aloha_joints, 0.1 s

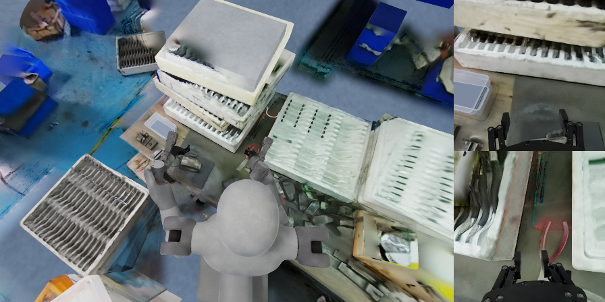R joints 5 -4 -25 -104 56 37 -59, 491 -46 128, 72 9 -69, -24 -90 -37, 28. L joints 1 10 -25 -115 23 52 -58, 469 335 197, 79 -20 -57, -25 -97 -2, 71. Camera -39 59 1312, 40 2 -92, 7 -100 0
[0.014, 0.182, -0.435, -2.007, 0.397, 0.913, -1.015, 1.00, 0.091, -0.070, -0.431, -1.818, 0.971, 0.644, -1.036, 0.39]

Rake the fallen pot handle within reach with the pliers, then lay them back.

[0.014, 0.182, -0.435, -2.007, 0.397, 0.913, -1.015, 1.00, 0.139, -0.061, -0.571, -1.708, 0.931, 0.654, -1.148, 0.64]
